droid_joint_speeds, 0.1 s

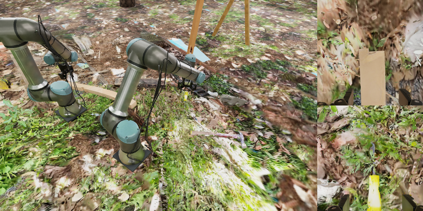R joints 82 -55 91 -126 -90 -34, 669 -264 79, -1 0 -100, -44 90 1, 80. L joints 128 -90 139 -139 -94 110, 211 617 94, 6 -4 -100, 95 31 4, 71. Camera -418 -825 1040, 59 45 -67, 61 -79 0

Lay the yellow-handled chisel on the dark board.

[0.04, 0.06, 0.07, -0.16, -0.05, 0.03, 0.21, 0.00, 0.00, 0.00, 0.00, 0.00, 0.00, 0.19]
